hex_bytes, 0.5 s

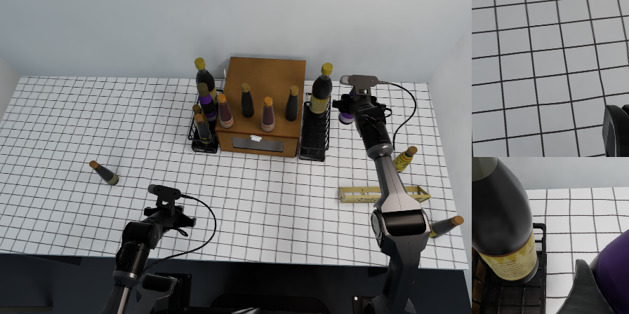R 292 800 568, 12 66 74, 99 1 -17, 47. L -246 850 248, 13 85 51, 97 0 -25, 0. Camera 1029, -9 90 43, 100 10 0

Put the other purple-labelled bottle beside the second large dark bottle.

87C58E7D78EB80E726FC1800800800800800800FFF
